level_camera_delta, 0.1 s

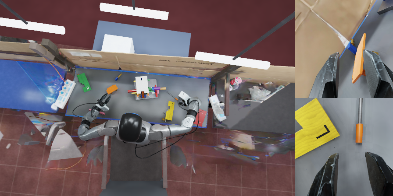R 256 1223 159, -43 89 13, 60 18 78, 29. L -289 1176 199, 57 9 81, 50 75 -43, 25. Camera 1270, 0 99 15, 100 0 0

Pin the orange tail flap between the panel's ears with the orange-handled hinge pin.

R506497503524503511501 L488504500506515513501
